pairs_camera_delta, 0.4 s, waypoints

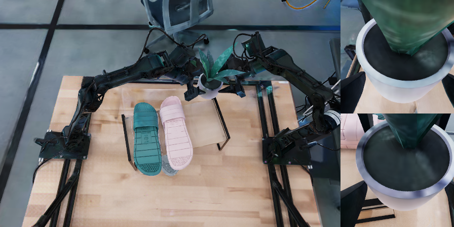R 201 -126 922, -79 32 52, -8 -89 44, 80. L 124 -121 918, 76 21 62, 10 90 -43, 80. Camera 1031, 0 -42 -91

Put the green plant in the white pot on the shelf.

R: position x=-18 y=+49 z=-18 rotation rx=-0.1 ry=-3.2 rz=-1.9 | L: position x=-13 y=+50 z=-18 rotation rx=-0.7 ry=-6.5 rz=+0.7
